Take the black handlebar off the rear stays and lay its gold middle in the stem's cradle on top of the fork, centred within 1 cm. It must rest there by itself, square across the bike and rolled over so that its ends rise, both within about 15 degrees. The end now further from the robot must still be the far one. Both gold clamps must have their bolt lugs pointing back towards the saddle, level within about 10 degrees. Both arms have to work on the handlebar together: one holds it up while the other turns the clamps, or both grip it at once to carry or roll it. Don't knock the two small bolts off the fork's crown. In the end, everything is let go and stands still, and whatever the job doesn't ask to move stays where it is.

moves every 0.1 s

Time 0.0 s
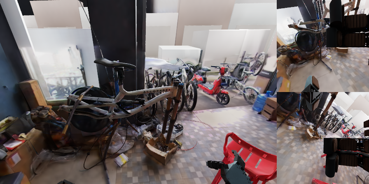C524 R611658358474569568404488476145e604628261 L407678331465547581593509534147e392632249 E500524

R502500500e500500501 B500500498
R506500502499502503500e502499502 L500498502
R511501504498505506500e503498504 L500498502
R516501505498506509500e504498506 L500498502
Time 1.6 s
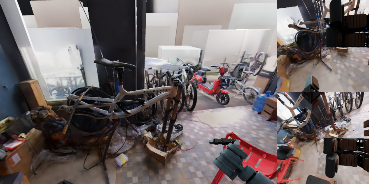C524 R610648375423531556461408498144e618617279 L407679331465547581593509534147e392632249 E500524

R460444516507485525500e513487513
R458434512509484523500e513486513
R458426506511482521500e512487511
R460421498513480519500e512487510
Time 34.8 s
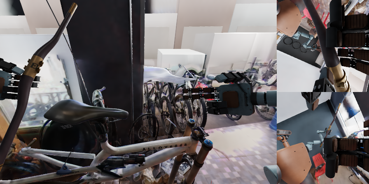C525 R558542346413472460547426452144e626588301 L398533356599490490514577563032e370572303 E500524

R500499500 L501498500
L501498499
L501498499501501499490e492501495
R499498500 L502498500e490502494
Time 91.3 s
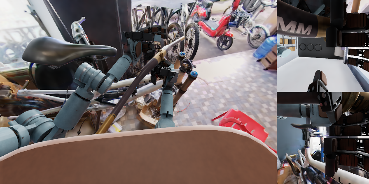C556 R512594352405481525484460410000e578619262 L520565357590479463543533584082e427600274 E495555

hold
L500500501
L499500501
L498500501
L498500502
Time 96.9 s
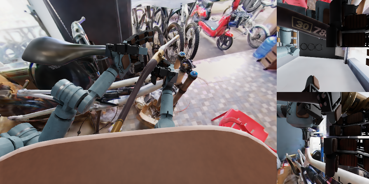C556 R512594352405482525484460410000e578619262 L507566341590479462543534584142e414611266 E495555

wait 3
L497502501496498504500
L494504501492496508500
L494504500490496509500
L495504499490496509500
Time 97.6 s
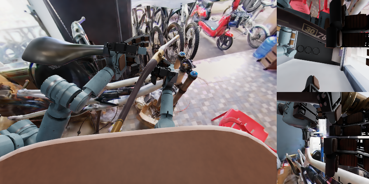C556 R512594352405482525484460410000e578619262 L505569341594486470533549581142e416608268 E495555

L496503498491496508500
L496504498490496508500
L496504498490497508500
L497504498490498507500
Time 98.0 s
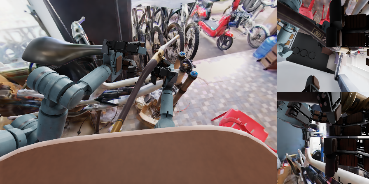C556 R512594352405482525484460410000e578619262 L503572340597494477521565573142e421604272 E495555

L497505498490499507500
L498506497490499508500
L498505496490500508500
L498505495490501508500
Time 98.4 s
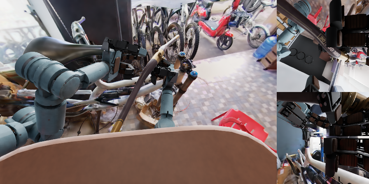C556 R512594352405482525484460410000e578619262 L502575339597503477512578562142e426597276 E495555

L498506495490501507500
L499507495489502507500
L499506495490503507500
L500505494492503506500
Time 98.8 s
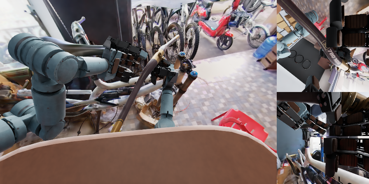C556 R512594352405482525484460410000e578619262 L501578336596510473505587548142e429590280 E495555

L500504496494502505500e498485510
L500503496495502505500e496486510
L499503497495503505500
L500503496495503504500
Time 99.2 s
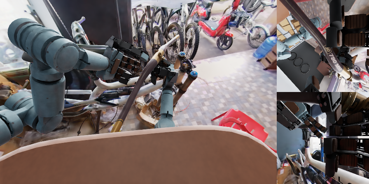C556 R512594352405482525484460410000e578619262 L501580334594514468500591540142e429585283 E495555

L500504496496502503500
L500502498498501502500
L500501498497501503500
L501502498496502503500
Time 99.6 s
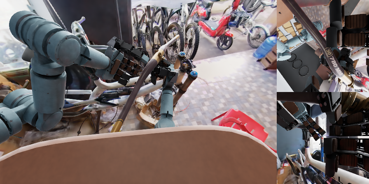C556 R512594352405482525484460410000e578619262 L501582333592516465497593536142e430582284 E495555

L502502498497502503500e498491505
L501502498497502503500e498491504
L501502498497502503500
L501502498498501502500
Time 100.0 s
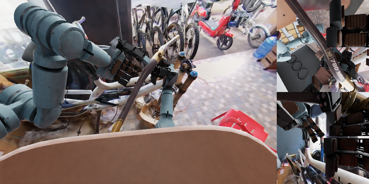C556 R512594352405482525484460410000e578619262 L502583332590519461494595531142e430579286 E495555

L500501498499501501500
L501501499498501501500
L502501500498502502500
L502500499498502502500
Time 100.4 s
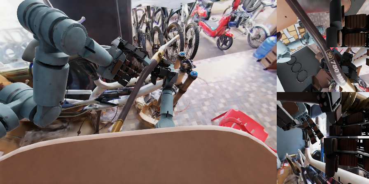C556 R512594352405482525484460410000e578619262 L502584331589520458492595529142e431577286 E495555

L501501499
L501501499498501502500
L502501499498501502500
L502500500499501501500
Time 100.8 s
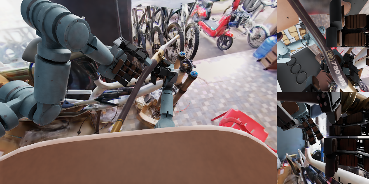C556 R512594352405482525484460410000e578619262 L503584331588521456490596527142e432575286 E495555

L501501499498501502500
L502501499498501502500
L502501499498502502500
hold
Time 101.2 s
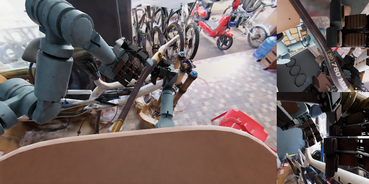C556 R512594352405482525484460410000e578619262 L503585330586522454488596524142e433573286 E495555

hold
hold
hold
hold
L500500500500500500460
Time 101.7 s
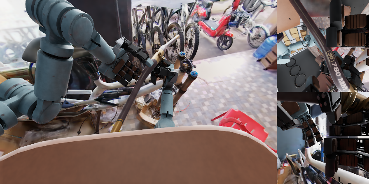C556 R512594352405482525484460410000e578619262 L503585330586522454488596524142e433573287 E495555

L500500500500500500460
L500500500500500500460
L500499500500500500460
L500499500500500500483
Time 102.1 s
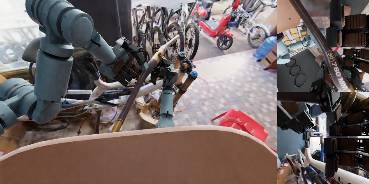C556 R512594352405482525484460410000e578619262 L503585330586522454488596524057e433573287 E495555

L500500500500500500493
hold
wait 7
L501499500
L502500499
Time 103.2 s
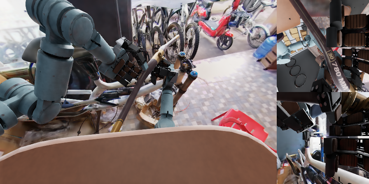C556 R512594352405482525484460410000e578619262 L504585330586522454488596524052e433573286 E495555

L502499499
L502499499
L502500498
L502500498
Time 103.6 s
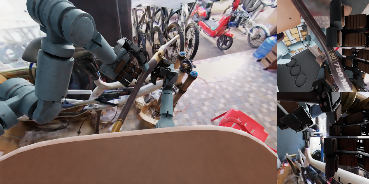C556 R512594352405482525484460410000e578619262 L505585330586522453489596524052e434573286 E495555

L502499499
L502499499
L502500499
L502500499
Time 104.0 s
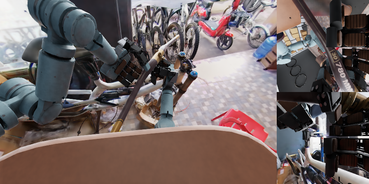C556 R512594352405482525484460410000e578619262 L505584329586522453489596524052e434573286 E495555

hold
hold
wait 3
L500499500500500500481
L501499500500500500481
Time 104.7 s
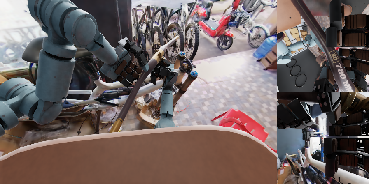C556 R512594352405482525484460410000e578619262 L506584329586522453489596524034e435572286 E495555

hold
hold
hold
hold
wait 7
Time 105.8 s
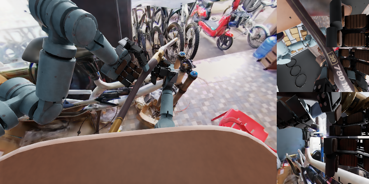C556 R512594352405482525484460410000e578619262 L506584329586522453489596524033e435572286 E495555

L500500500500500500467
L500500500500500500467
L500500500500500500479
L500500500500500500479
L500500500500500500479
L499500500
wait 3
R500496502503500498500 L499499501503500499490
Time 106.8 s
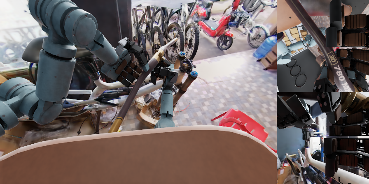C556 R512593352405482525484461410000e578619262 L506584329586522453489596525029e434573286 E495555

R500492504506500497500 L499498502506500497490
R500492504507501496500 L498498502507500496490
R499492504508501496500 L498498502507500496490
R499491504508500496500 L498498501507501496490
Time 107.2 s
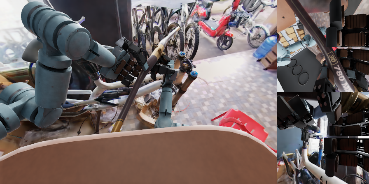C556 R511589354404483523482472406000e578618266 L505583330587522456494593535029e431578285 E495555

R500491503507500495500 L498499501508501497490
R501491502507500496500 L498499501508500497490
R500492501507501496500 L499499500507500496490
R500496501504501498500 L499500500504500498490
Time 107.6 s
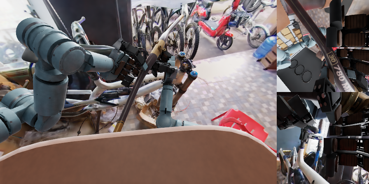C556 R511586354403487522480483404000e580617270 L505582330588522458499589545028e428584284 E495555

R500495501504500498500 L498500500503500499490
R500493501505500497500 L499498500505501497490
R500495501504500498500 L500499499504501497490
R500495500504500498500 L499500500504500498490
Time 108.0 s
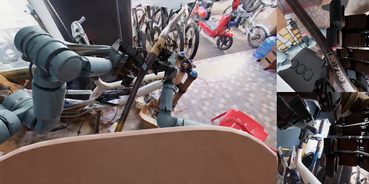C556 R511583354403488521480490403000e581617272 L505582330589521459503586551028e425587283 E495555

R500494500505500497500 L499499500504500498490
R500495500504500497500 L499499499504500498490
R500496500503501498500 L499499499503500499490e493502501
R500497500503501499500 L500500499502500499490e494501501
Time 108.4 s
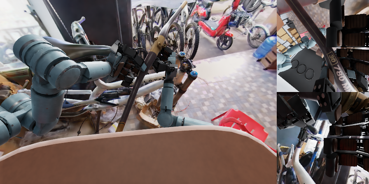C556 R511582354403490521479496402000e582616273 L504582330589521460505583555028e423590283 E495555

R500496499503500499500 L500499500503500499490
R500496500502500498500 L500499500503500499490
R500497500502500498500 L499499500502500499490
R501497499502500499500 L499499500502500499490
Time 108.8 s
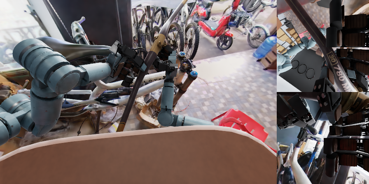C556 R511580354403492521479500402000e582616274 L504581330589521461506581558028e422591282 E495555

R500497500502500499500 L500499499502500499490
hold
R500498500501500499500 L500500500501500499490
R500498499502500499500 L500500500502500499490
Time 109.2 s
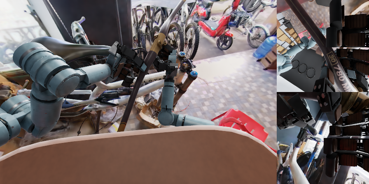C556 R511579354402492521479503402000e583615275 L505581330590521461508579560028e421592282 E495555

R501498499 L499500499502501500490
R500498500502500499500 L500499500502501499490
R500497500 L500498500
R500497500502501499500 L500499499502500499490
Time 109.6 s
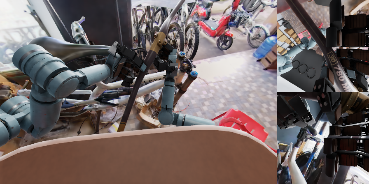C556 R511578354402493521479506402000e583615276 L504580330590521461509578562028e420593282 E495555

R500497499 L500499500503500498490
R500498499502500499500
R500498500 L500499499502500499490
hold
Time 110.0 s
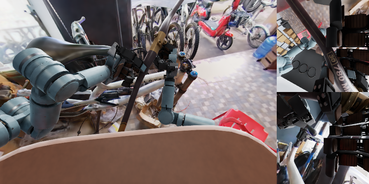C556 R511578354402493521479508403000e583615276 L504581330590521461509577564028e419594281 E495555

hold
hold
hold
hold
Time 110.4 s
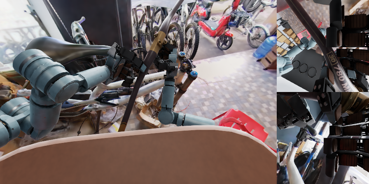C556 R511578354402493521479508403000e583615277 L504581330590521462510576564028e418595281 E495555

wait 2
R501496499503501498500 L499499500504501498490
R501492498507503496500 L498498501508503496490
R501490498508503495500 L497499501508503496490
R501490499507503495500 L497498500507503496490
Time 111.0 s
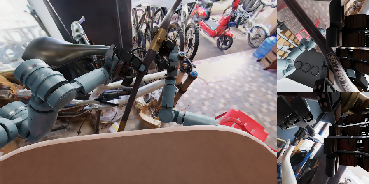C556 R511574353403497524476519405000e584613279 L504579330590520460517568572028e413599279 E495555

R501490498507503496500 L498498500507503496490
R500489498508503496500 L499498501507503496490
R500489498508503496500 L499498500507503496490
R501490498507503495500 L499498500506503496490
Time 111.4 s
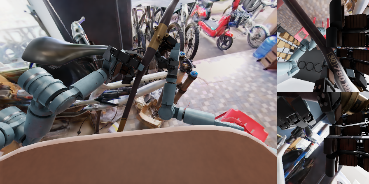C556 R511569352404500528473531409000e584612282 L503578330589519458524558578028e408603276 E495555

R501489498507503495500 L500497501506503496490
R501489498507503496500 L500497502507502496490
R501494499504502497500 L500499501504501497490
R501494499503501497500 L500499500503502498490
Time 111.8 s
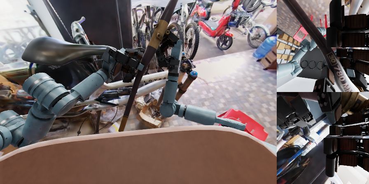C556 R512566351405503532472540413000e585610284 L504576330589517457530550581028e404605274 E495555

R501492498505502497500 L500497500505502497490
R501493499505502497500 L500498501504501497490
R500493499504501497500 L501499501503501497490
R501493498504501497500 L501498501504502497490
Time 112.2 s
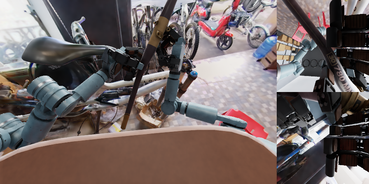C556 R512563350406505535472548417000e587609286 L504575331588516456534543584028e402607272 E495555

R501494498503501497500 L501498501504502498490
R501495499503501498500 L500498501502501498490
R501495499503501499500 L500498500502501498490
R500495499502501498500 L501498500503501498490
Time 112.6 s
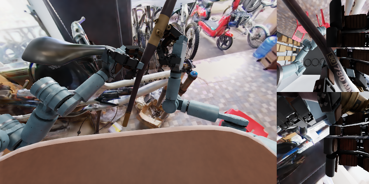C556 R512561350407506537472552419000e588608288 L504574331588515455538537585028e400607271 E495555

R500495499502501498500 L501498501
R501496500502501498500 L501498501502500499490
R500496499502501498500 L501498500502501498490
R500497499502500499500 L500499500501501499490
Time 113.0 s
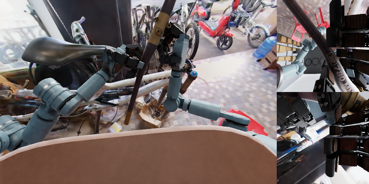C556 R513559350408508538472555421000e589607289 L505574331588514454539534586028e400608271 E495555

R500498500 L500499501502500500490
R501494499504502497500 L502497501504501497490
R502489497507503495500 L502495501506502495490
R501493498504501497500 L501498500503501497490
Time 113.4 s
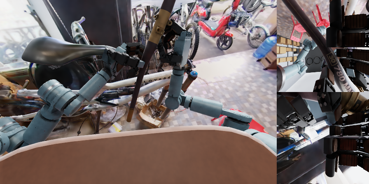C556 R513557349409509541473561426000e591606290 L505572331587513453542527587028e400609269 E495555

R500498500
hold
hold
hold
E450350
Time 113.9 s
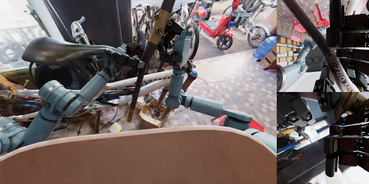C556 R513557349409510541473562426000e591606291 L505572331587513453542527586028e400609269 E494551

E450350
E482396
E499466
hold
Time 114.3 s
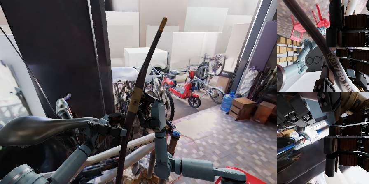C526 R490563357404510525486562423000e577612313 L486579338594513468527527592028e392616260 E485525

hold
hold
R501494498503501499500 L502496502503502499490
R501488497506502497500 L503493502506503497490
R501486497507502496500 L503493502507502496490
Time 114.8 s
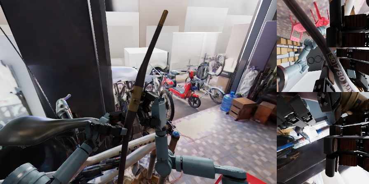C526 R491560356404511528486566426000e579611315 L487577339593512467531520593028e393616260 E485525

R502487496507502495500 L504493502507502496490
R502487496507502495500 L504494503507502496490
R502487496507501496500 L503493503507502495490
R502487497507501496500 L504492502507502495490
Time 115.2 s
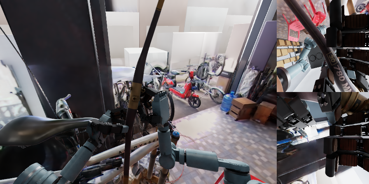C526 R491554355406515531490575434000e583607319 L488574340593510465535507594028e397617258 E485525

R503487497508502496500 L505492502507501495490
R503487497508502495500 L505491502507501495490
R502487497507501495500 L504491503506501496490
R502487497507501496500 L504491503506501496490
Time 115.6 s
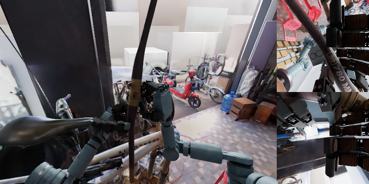C526 R492549353408517536494582444000e587603323 L490570341593507464536495593028e404618258 E485525

R502487497507501495500 L505491502507501495490
R502486497507501495500 L506490502507501495490
R502486497507501496500 L506489502507501495490
R502492498504500498500 L503494502503500497490
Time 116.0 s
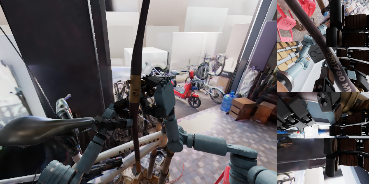C526 R493543352410520538499588452000e591599326 L493566342593505463537483591028e412618258 E485525

R501498499 L500499501
hold
hold
hold
L500499500502500499490
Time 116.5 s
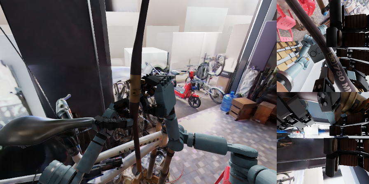C526 R493543352410520538499588453000e592598326 L493566342593504464536482591028e413618257 E485525

L500499500503500498490
L500499500502500498490
L500499500503501498490
L500499500503500498490
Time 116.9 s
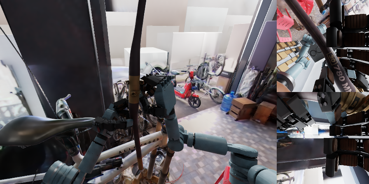C526 R493543352410520538499588453000e592598326 L493566342593503464536478591028e415617257 E485525

L500500500503500498490
hold
hold
hold
